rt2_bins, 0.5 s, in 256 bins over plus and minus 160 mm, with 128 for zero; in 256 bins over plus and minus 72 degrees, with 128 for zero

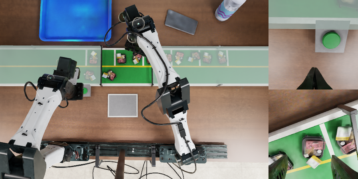R 441 -48 89, 0 0 -100, -36 -93 0, 51. L 246 213 91, -2 0 -100, 2 -100 0, 0. Camera 157 -17 998, 12 -2 -99, 2 -100 2

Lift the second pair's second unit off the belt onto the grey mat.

0 128 128 127 128 128 128 117 128 128 128 128 128 128 255
